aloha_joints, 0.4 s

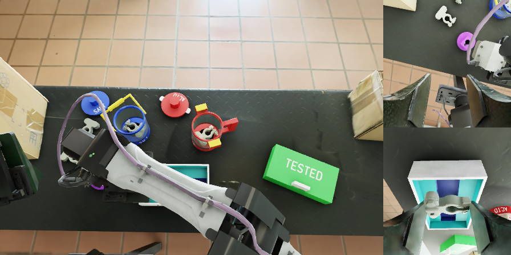R joints 63 132 118 -74 0 -27, 211 140 72, 1 3 -100, 100 0 1, 61. L joints 37 61 78 -75 12 19, 183 334 262, 55 14 -83, 24 -97 0, 51. Camera 102 30 702, 38 1 -93, 1 -100 0
[0.642, 1.070, 1.369, -1.311, 0.217, 0.334, 0.58, 1.091, 2.308, 2.061, -1.296, -0.006, -0.478, 0.70]

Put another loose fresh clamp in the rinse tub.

[0.642, 1.071, 1.369, -1.311, 0.217, 0.334, 0.58, 1.090, 2.313, 2.062, -1.313, -0.010, -0.480, 0.23]
